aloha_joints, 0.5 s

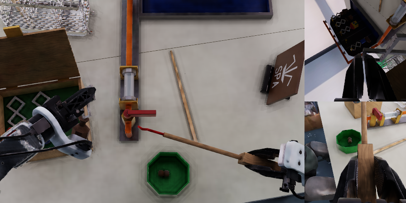R joints 30 -67 -25 -11 50 -1 74, 188 -206 133, 35 84 -40, 92 -38 1, 20. L joints -51 71 -32 -2 29 -36 -23, 347 82 210, 58 -73 -37, 11 52 -85, 4. Camera 72 8 930, 32 -5 -95, -16 -99 0
[-0.893, 1.242, -0.555, -0.039, 0.504, -0.624, -0.399, 0.05, 0.524, -1.177, -0.428, -0.187, 0.867, -0.013, 1.292, 0.24]

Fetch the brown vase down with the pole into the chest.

[-1.071, 1.154, -0.682, -0.053, 0.456, -0.350, -0.876, 0.00, 0.548, -1.215, -0.407, -0.178, 0.897, -0.051, 1.262, 0.00]
